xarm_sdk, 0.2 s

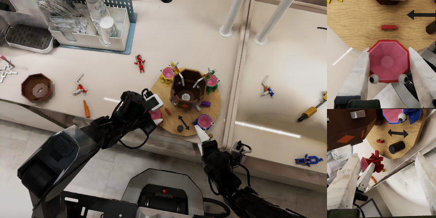R 322 -65 119, 71 40 -58, -51 -28 -81, 69. L 381 93 93, 45 -44 -78, -71 -71 -1, 50. Camera 164 24 935, 27 5 -96, 17 -99 0
right.set_servo_cartesian([322.4, -65.3, 118.9, -125.6, 0.2, -60.5])
right.set_gripper_position(603)
left.set_servo_cartesian([381.2, 92.7, 92.6, -179.2, -38.6, -45.5])
left.set_gripper_position(433)

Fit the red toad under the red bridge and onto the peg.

right.set_servo_cartesian([323.6, -64.4, 119.9, -125.4, 0.2, -60.3])
right.set_gripper_position(608)
left.set_servo_cartesian([384.4, 83.2, 77.4, -179.4, -38.3, -46.2])
left.set_gripper_position(70)
